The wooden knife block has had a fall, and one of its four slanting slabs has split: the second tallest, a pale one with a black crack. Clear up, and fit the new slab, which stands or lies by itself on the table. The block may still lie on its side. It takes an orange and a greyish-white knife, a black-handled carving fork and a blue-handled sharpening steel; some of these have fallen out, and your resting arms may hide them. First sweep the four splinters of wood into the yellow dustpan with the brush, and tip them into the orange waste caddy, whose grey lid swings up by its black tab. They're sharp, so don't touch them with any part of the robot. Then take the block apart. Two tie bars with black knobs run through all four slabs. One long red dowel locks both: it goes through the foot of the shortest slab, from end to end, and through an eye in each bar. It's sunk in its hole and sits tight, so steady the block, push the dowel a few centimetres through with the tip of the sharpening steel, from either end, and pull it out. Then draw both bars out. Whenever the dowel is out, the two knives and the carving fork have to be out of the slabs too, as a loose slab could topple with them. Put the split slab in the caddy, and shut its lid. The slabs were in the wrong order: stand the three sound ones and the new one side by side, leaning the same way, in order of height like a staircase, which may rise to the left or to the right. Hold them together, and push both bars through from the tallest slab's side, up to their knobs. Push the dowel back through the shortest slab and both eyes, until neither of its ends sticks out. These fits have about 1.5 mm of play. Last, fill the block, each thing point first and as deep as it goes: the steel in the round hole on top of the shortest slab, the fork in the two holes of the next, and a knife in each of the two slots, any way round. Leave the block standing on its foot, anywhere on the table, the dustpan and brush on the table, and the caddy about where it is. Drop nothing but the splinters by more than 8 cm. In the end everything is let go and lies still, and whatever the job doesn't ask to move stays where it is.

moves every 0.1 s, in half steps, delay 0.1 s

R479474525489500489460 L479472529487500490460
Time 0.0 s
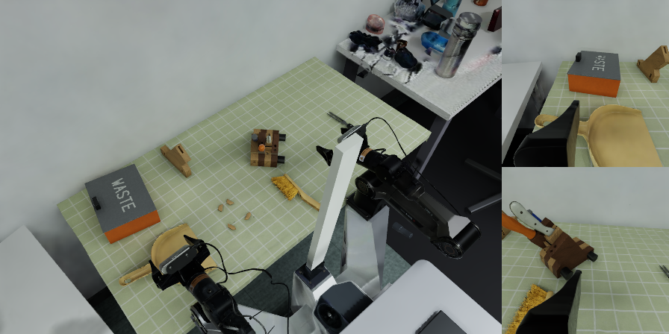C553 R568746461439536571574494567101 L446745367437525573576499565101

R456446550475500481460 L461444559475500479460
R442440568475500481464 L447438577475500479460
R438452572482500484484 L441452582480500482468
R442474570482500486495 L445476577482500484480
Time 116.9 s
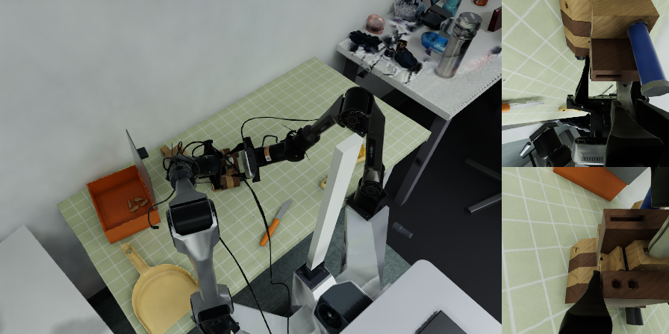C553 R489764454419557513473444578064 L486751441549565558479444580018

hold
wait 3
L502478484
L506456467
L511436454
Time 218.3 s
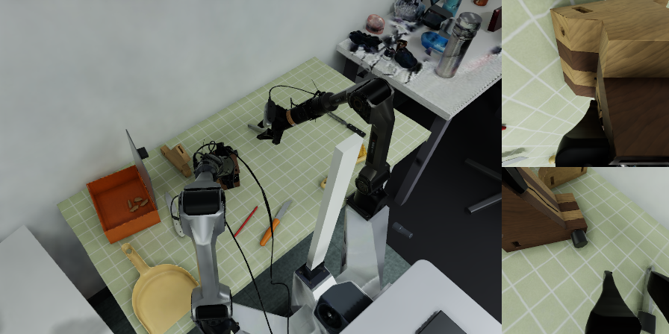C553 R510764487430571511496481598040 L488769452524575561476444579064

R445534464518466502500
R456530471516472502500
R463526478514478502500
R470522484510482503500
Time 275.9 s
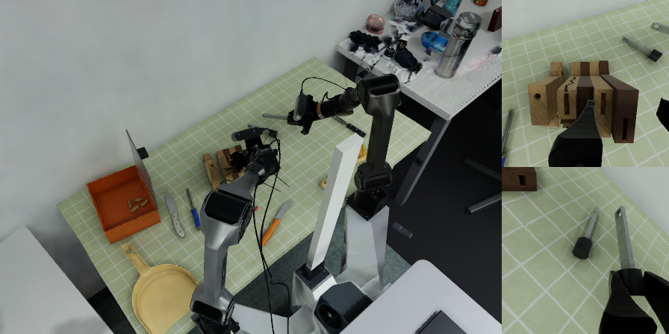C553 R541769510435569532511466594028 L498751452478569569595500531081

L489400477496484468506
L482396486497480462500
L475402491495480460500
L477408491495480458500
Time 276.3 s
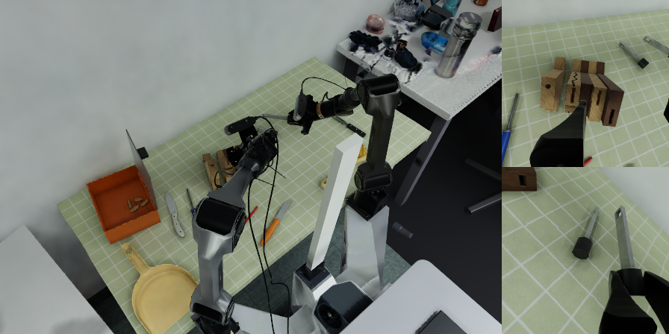C553 R541769510435569532511466594028 L496739449483575565590485540087

L481414492497480458500
L481420490497480458500
L481430490497480458500
L481438492497482458500
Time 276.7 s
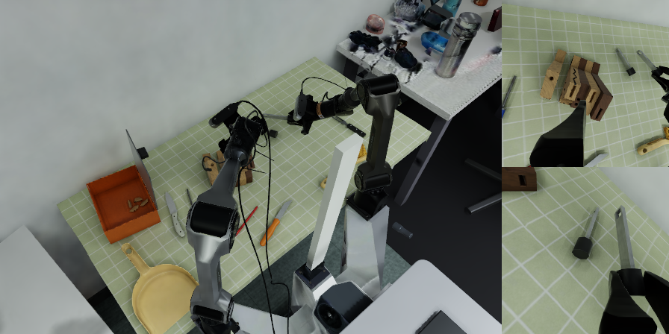C553 R541769510435569532511466594028 L492728448493580560578467553087

L481450492497482456500
L483458492497482456500
L483472492497480458500
L485482494499480458500
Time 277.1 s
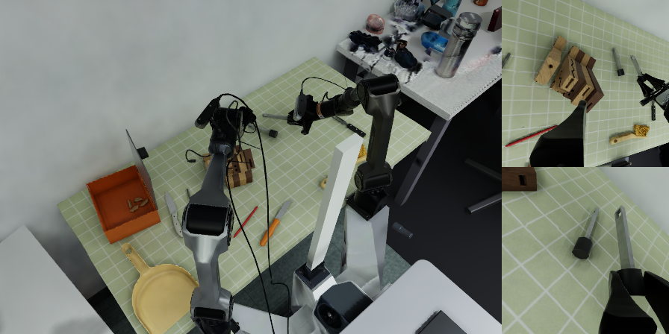C553 R541769510435569532511466594028 L489724447506583556559452565087

L483494494499480458500
L483506494499478456500
L484520498499478456500
L484530500501478456500
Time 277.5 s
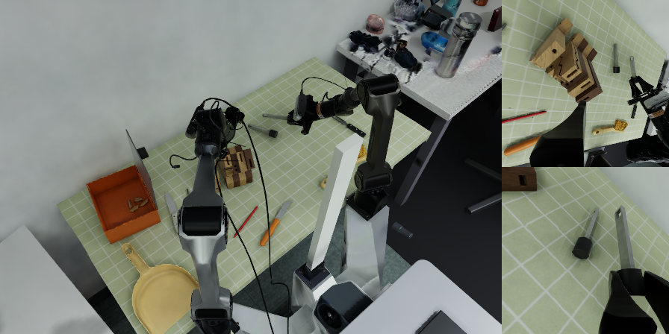C553 R541769510435569532511466594028 L486727445517583554541444572087

L482540502501478458500
L480548502503478459500
L480556502503478461500
L480564504501480462500
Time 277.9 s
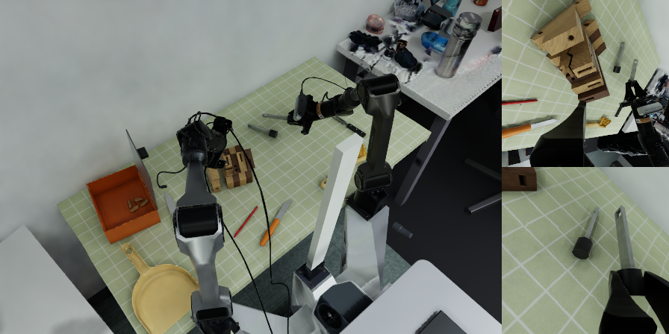C553 R541769510435569532511466594028 L484737444529579554516441579087

L487544506503486473500
L487552508503486473500
L485556506501486476500
L485560506501486476500
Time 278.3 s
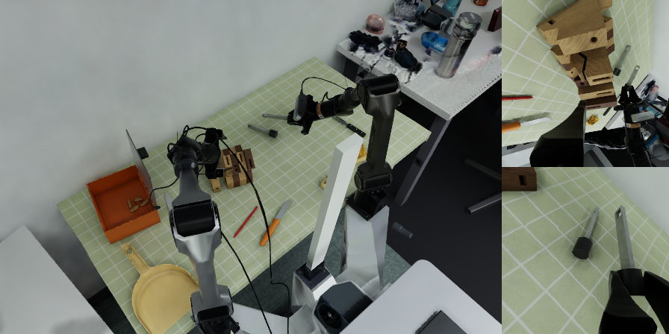C553 R541769510435569532511466594028 L482746444537574556498440580087

L489538505500490484500
L491530505503492488500
L493528505503494490500
L492530503501494490500
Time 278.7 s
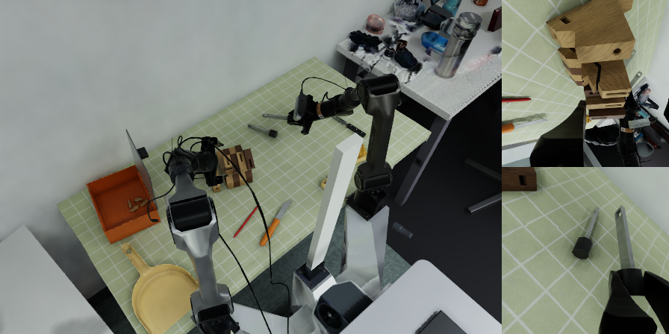C553 R541769510435569532511466594028 L481754444542570558486442580087

L490528503501494490500
L492522503501494492500
L494518503501496494500
L494518503501496494500
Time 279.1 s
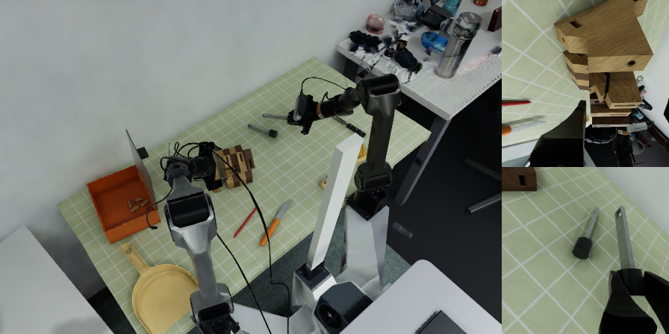C553 R541769510435569532511466594028 L480758444544568559480443580087

L494518501501496494500
L494518501501496494500
L496512500
L498506502
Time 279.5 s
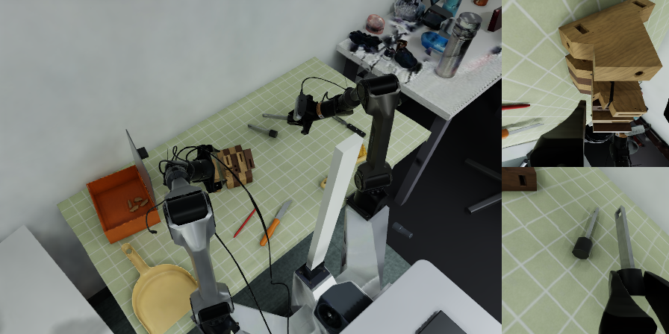C553 R541769510435569532511466594028 L479761444545566560476444579087

hold
hold
hold
L505512511
L510520519
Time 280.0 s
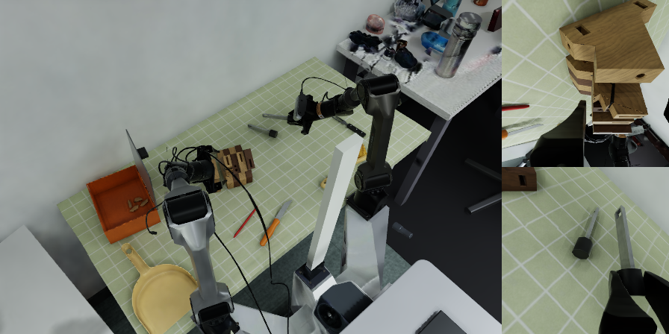C553 R541769510435569532511466594028 L479762444545566560476444579087

L513524523500502502500
L515516520
L515508520
L512504519
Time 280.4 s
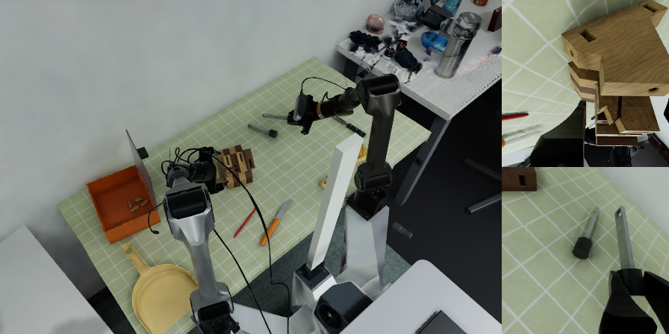C553 R541769510435569532511466594028 L480766447545567559476445580087

L512504519
L512506517
L514506516
L512504517
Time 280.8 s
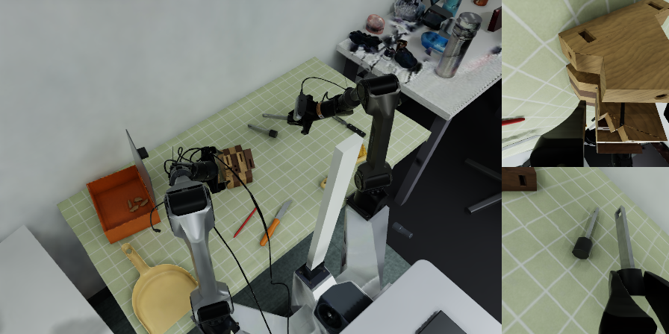C553 R541769510435569532511466594028 L482768448544567559476445580087

L510500513
L507496509
L505494507
L505492507
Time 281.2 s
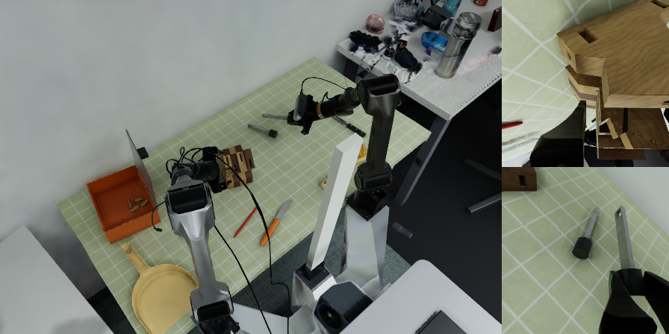C553 R541769510435569532511466594028 L482769449544567560476445580087

L505492507
L505494505
L507494505
L505494505
L505494505
L505494505
L505494505
L505494505
L504496503
L504496503
L504496503
L504496503
L502496504
L502496504
L502498502
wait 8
L500498502500500500467
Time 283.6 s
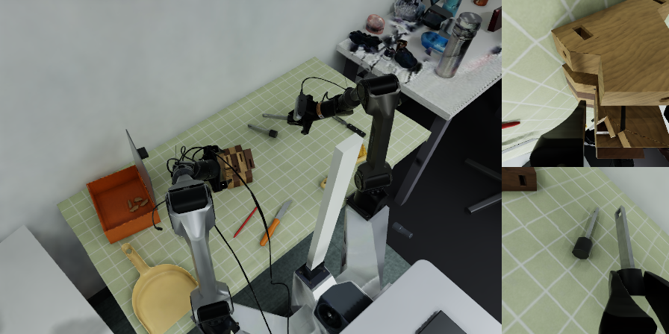C553 R541769510435569532511466594028 L483769450545567560477444580087

L500498502500500500467
L500498500500500500480
L500500500500500500490
L500500500500500500490
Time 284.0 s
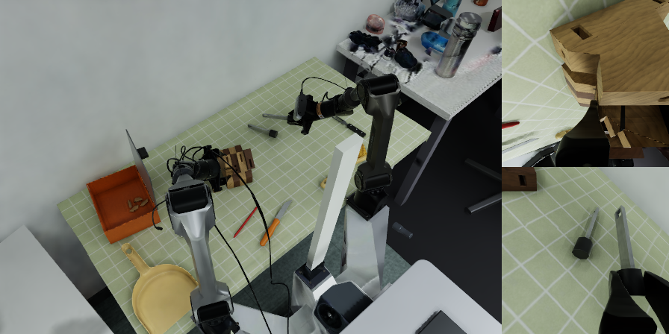C553 R541769510435569532511466594028 L483768450544566560477444579064

L500500500500500500490
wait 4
L494490497
L487480495
L483466506
L480454517
L478442533
L479438543
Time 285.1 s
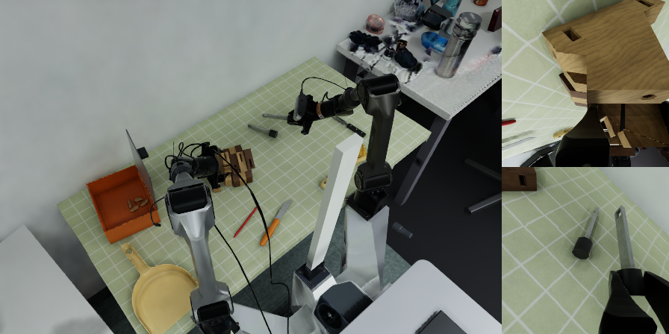C553 R541769510435569532511466594028 L481765452544567560477444580064

L482442549
L482446549
L480448549
L480448549500498500490
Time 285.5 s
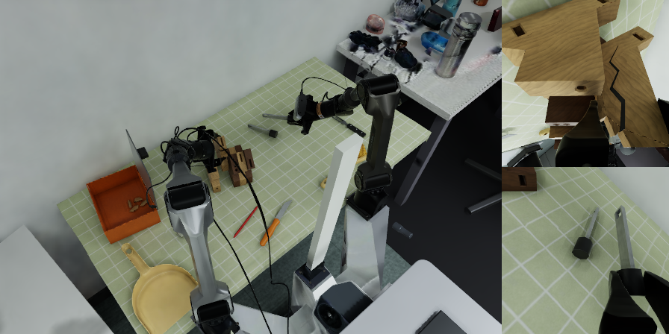C553 R541769510435569532511466594028 L478756461545566560477443579064

L479450545
L479452543
L485462526
L489474509
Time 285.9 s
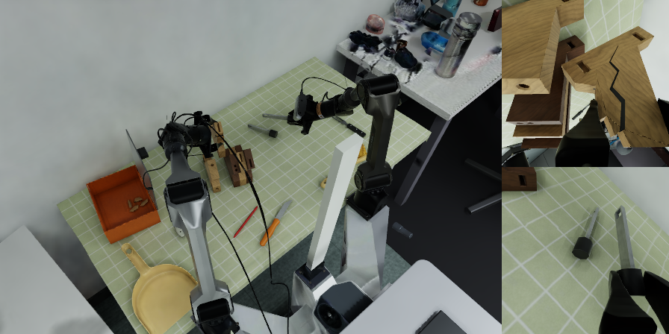C553 R541769510435569532511466594028 L476750470544566561477443579064

L494456499
L494434497
L494440497
L493458495
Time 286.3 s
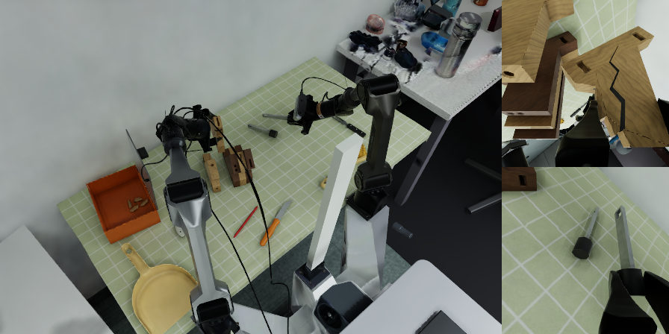C553 R541769510435569532511466594028 L476744471546567559477445580064

L493474495
L492476497
L492476497
L492476497
L492476497
L492476497
L492476497
L494476499
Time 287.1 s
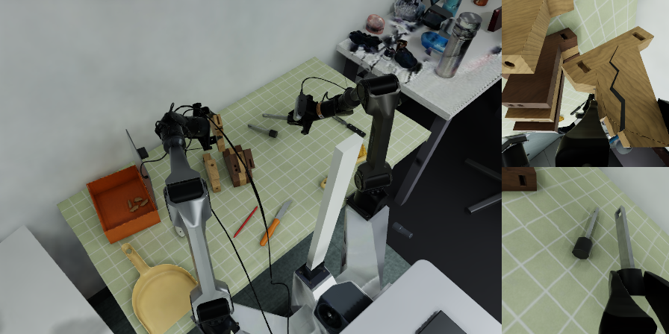C553 R541769510435569532511466594028 L476743470545567559477445580064

L494480499
L498488500
L500496498
L500498500
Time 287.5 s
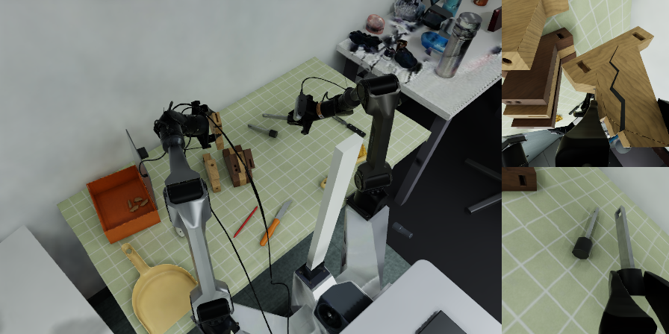C553 R541769510435569532511466594028 L475741470545566560477444580064

hold
R497498492500494500490 L489470491507500505490
R494496487500490500490 L478444483511500509490
R492496483500488500490 L473432477513500510490
R490494481498486500490 L466430472516500514490
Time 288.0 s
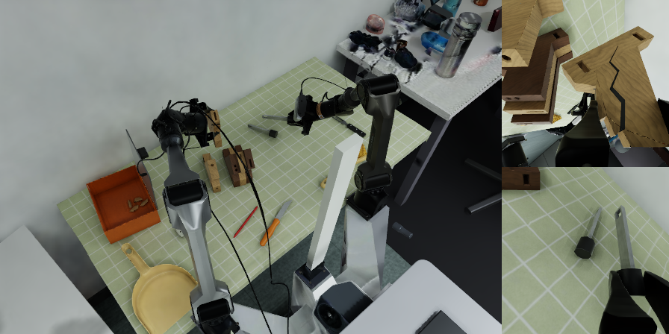C553 R541770508435570530507466594028 L473734469543565563478440577064

R489492479498486500490 L464432468516502518490
R490490481498486502490 L464440470516502518490
R490492481500486502490 L462444466517502522490
R487490479500486502490 L455446463517500524490
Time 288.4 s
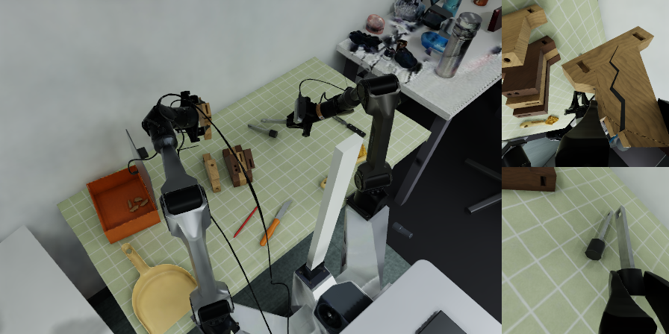C553 R540770506433570524500467595028 L466723464537562569484431571064

R490492481500488502490 L457452465515500524490
R490494481500486502490 L451452462515500526490
R487496479500486502490 L447452460518500530490
R488498481500486502490 L449458462516500530490
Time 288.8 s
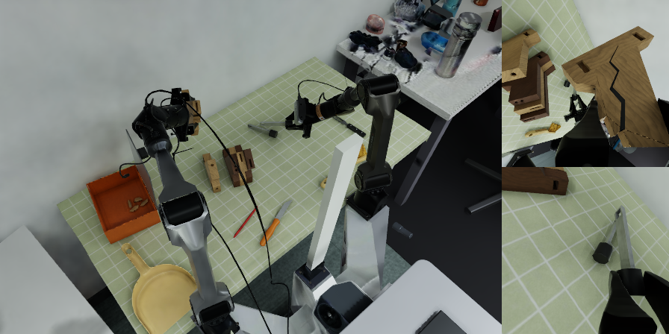C553 R539770504432570521496468595028 L460715459530560574492424565064

R487502479500486500490 L445460460516498532490
R487506477500484500490 L441462459516496534490
R489508479500484500490 L443466463514496533490
R489514477500482500490 L437468461515496537490
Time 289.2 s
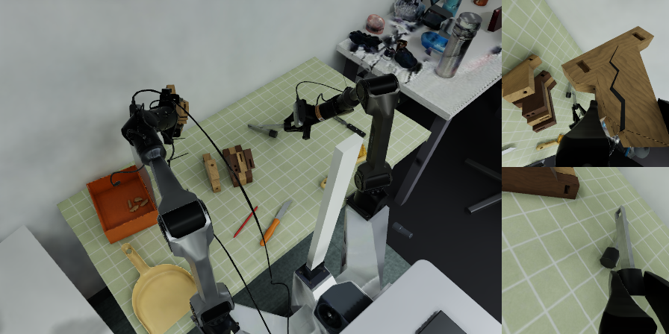C553 R537770501431570516490468594028 L451708452520558579504419559064

R489516475500482500490 L433470460515494540490
R489514479500484502490 L442478467512494535490
R489518477500484502490 L435482466511494539490
R487522475500482500490 L429486460509494541490
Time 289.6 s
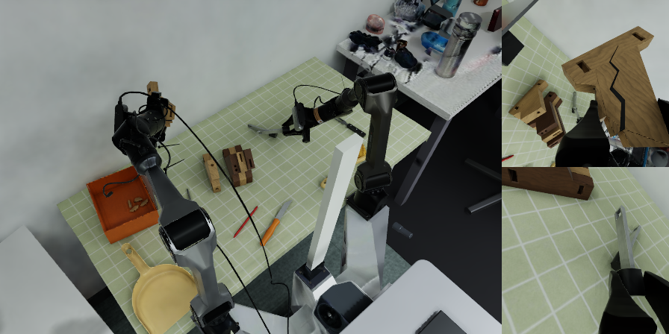C553 R536773499430570511483468593028 L442703446509555583518417553064

R489518479500486500490 L440492469506494535490
R489520477498486500490 L433496466505494540490
R489524475498484502490 L429502462503494542490
R491520479498486502490 L442504471502496536490
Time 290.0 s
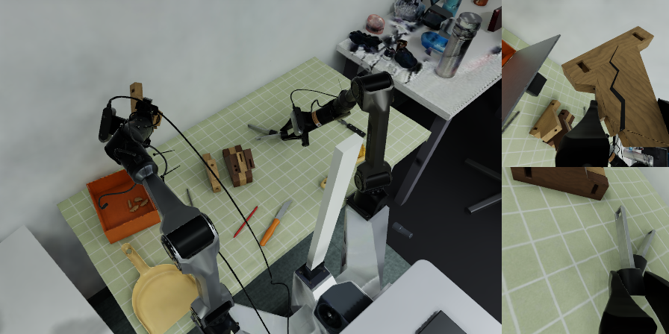C553 R534776496429570506476469592028 L432701439497554584533421552064

R492516481500486502490 L436512470499496538490
R492512483500488502490 L429520466495496541490
R492510487500490502490 L440520471494496537490
R493506491500494502490 L436530470492498537490
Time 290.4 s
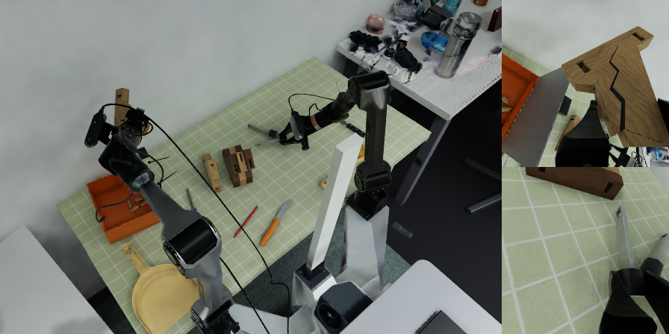C553 R534779494429570501471469590028 L422704434486554583547429553064

R495502493 L436538468488500538490
R495498495 L442538471488500534490
R493500495 L444546471486502532490
R489504493 L446554470484504532490
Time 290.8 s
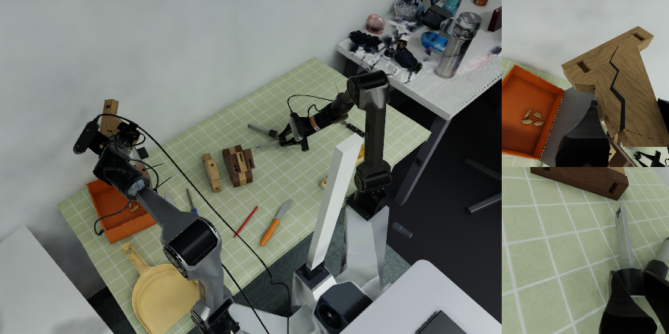C553 R533780493429570500469468590028 L414709428478556580559442556064

R487504494 L448556472484506530490
R487506494 L452566474479508529490
R487506495 L455574477477510527490
R489506495 L459578479477510523490
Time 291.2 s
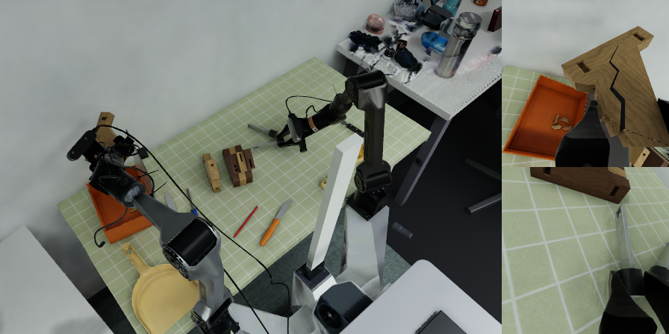C553 R531780492428570500469468590028 L407716423473559576569457558064

R492506497 L463588478474512519490
R492506497 L467592478474514517490
R492506499 L472588481476514515490
R492504497 L478592483475516513490
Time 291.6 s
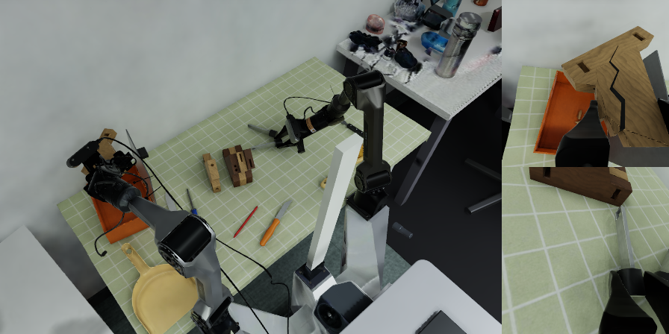C553 R529781492428569499469468590028 L403728420473566570578472556064

R494502499 L482592484477516511490
R494502499 L486588486477516509490
R496502500 L489566489485512506490
R496502500 L493556493486510504490
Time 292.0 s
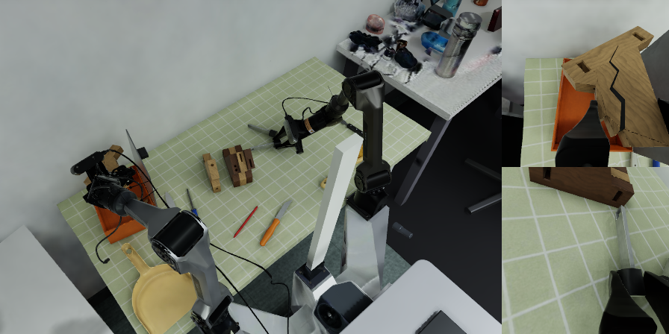C553 R528781491428570499468469590028 L402740417476572565584482551064

L495550495488508501490
R496502500 L498550496490506499490
L500548496490506499490
L500544496490506499490
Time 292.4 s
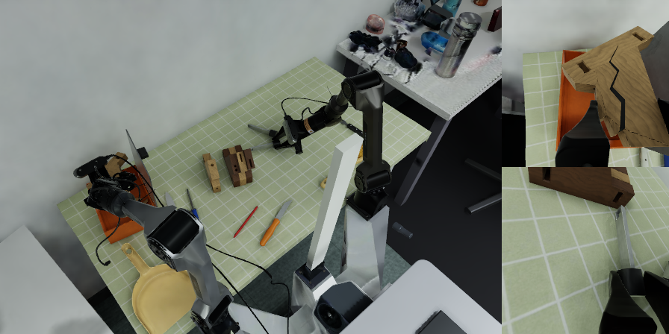C553 R527781491428570499468469590028 L402745417479575562587485547064

R498502502 L498540496492506501490
L498538496492504501490
R498502500 L500538496492504499490
L500536498494504499490
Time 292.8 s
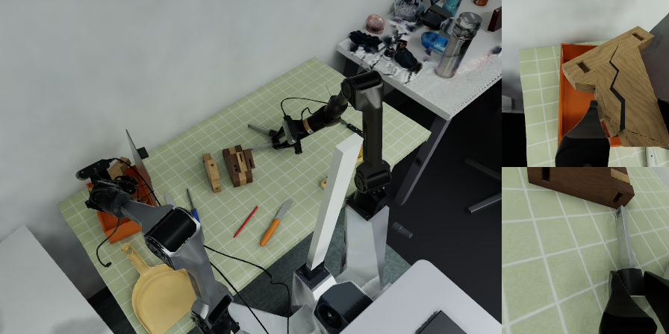C553 R527781491428570499469469590028 L402749416481577561588486545064

L500532498494504499490
L500526498
L500522498
L500520498
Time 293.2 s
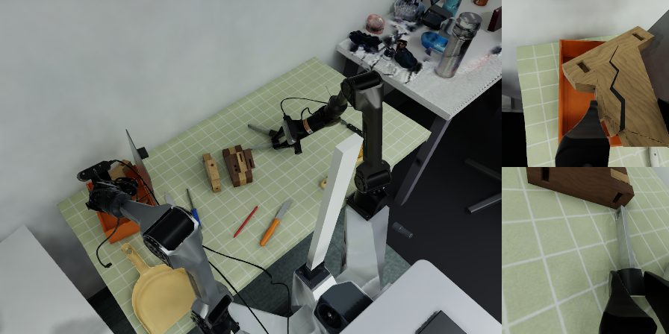C553 R527781491428570499469469590028 L402751416482578560589487544064

L500518500
L500518500
L500518498
L498518498
L498520498
L500518500
L500518500
L500518500
L500518498
L498518498
L500530498
L502542498
L502552498
L500556500
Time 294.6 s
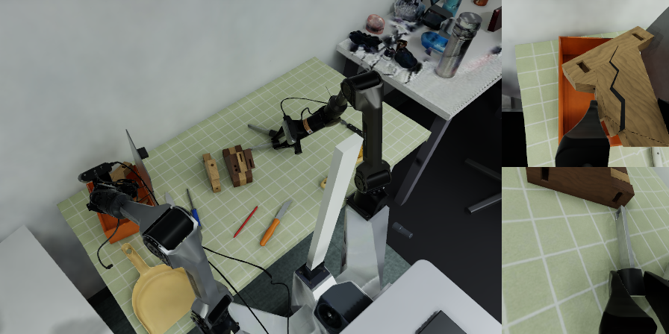C553 R527781491428570500469468590028 L403754416483579559590488543064

L498556502
L498556502
L498556500
L498558500
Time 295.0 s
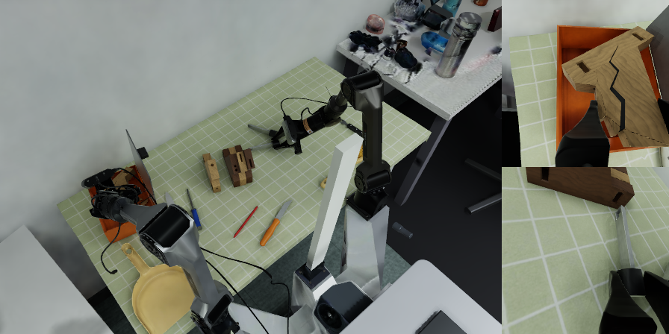C553 R527781491428570500469468590028 L403760416483579559589488543064

L498544500
L498542500
L500540498
L502542498
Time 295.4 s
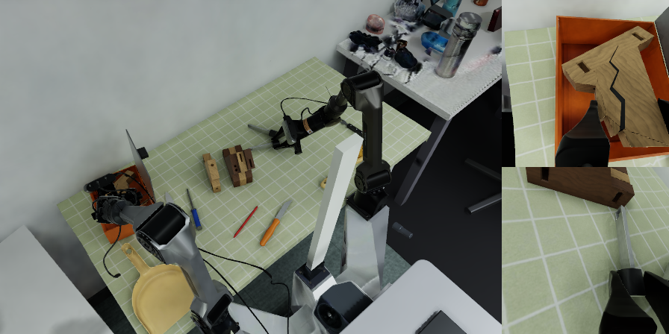C553 R527781491428570500469468590028 L402765416482579559589488543064

L502536498
L502532498
L502532498
L502534498
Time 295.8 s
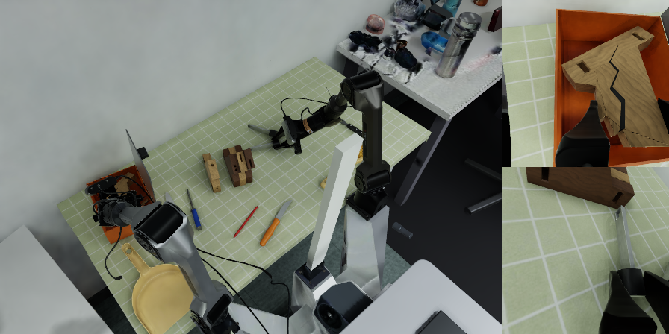C553 R527781491428570500469468590028 L402768416482578560589488543064

L504538498
L503536496
L503528496
L504522498
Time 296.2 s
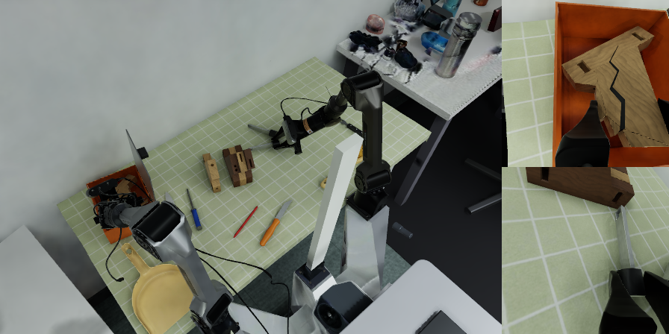C553 R527781491428570500469468590028 L402771416482578560589488543064

L504520498
L504520498
L503520496
L506518497
L506518497
L505518495496498497490
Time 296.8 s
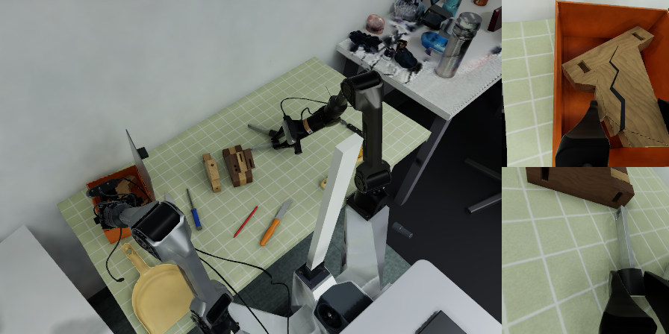C553 R527781491428570500469468590028 L402771416482578560589488543064

L505518495496498497490
L506518497
L506518497
L506518497
L506518497
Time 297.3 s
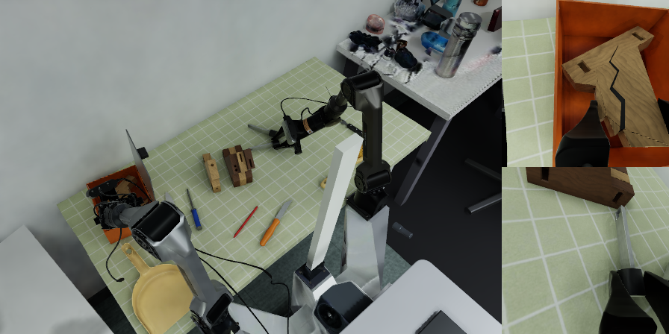C553 R527781491428570500469468590028 L402771416482578559589488544064

L506518497
L506518497496500497515
L506518497496500497515
L506516499496500497510
L506518499
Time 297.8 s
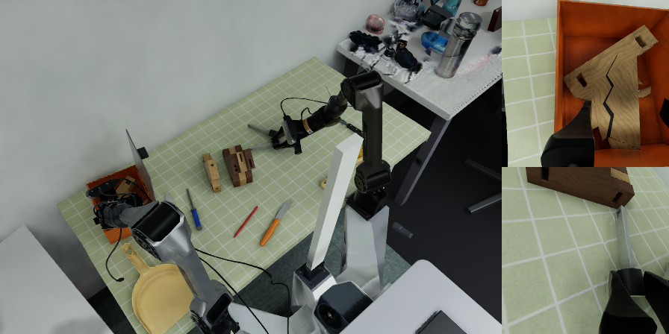C553 R527781491428570500469468590028 L401771416481579559589488544077

L508518499
L510520497
L510520497
L510520497
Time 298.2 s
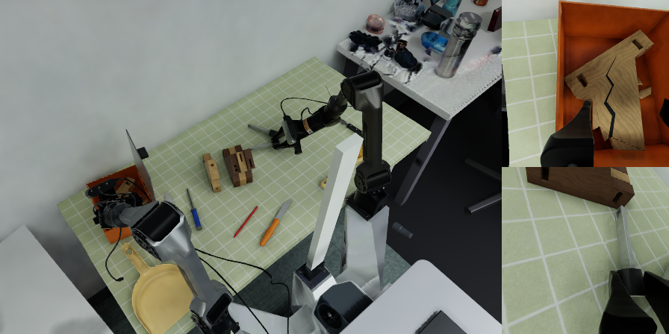C553 R527781491428570500469468590028 L401771416481579559589488544077

L510520497
L510520497
L510520497
L508520497
L508518497
L506514497
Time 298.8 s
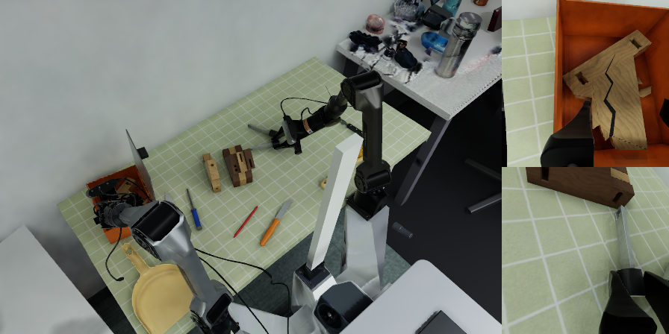C553 R527781491428570500469468590028 L402772416482579558589488544077

L504510498
L504510498
L504510498
L504510498
L504510498
L504508498
L502508498
L502504498
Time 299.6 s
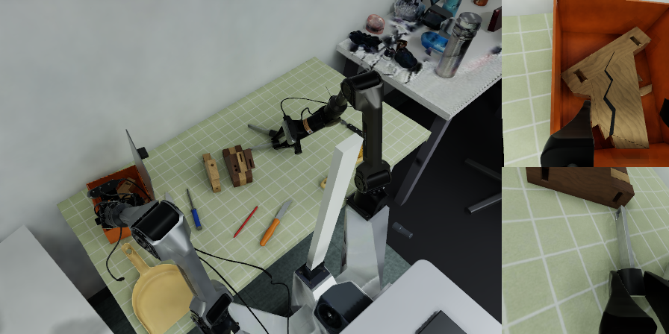C553 R527781491428570500469468590028 L402773416483580558589488544077

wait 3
L500476498
L500448498
L500422500
L500404504
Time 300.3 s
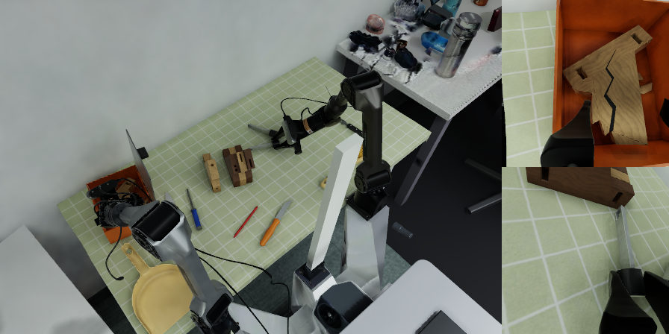C553 R527781491428570500469468590028 L402771415482581556588488545077

L490394501507500507500
L482388498511496511500
L468380500517496522500
L454374502522494534500
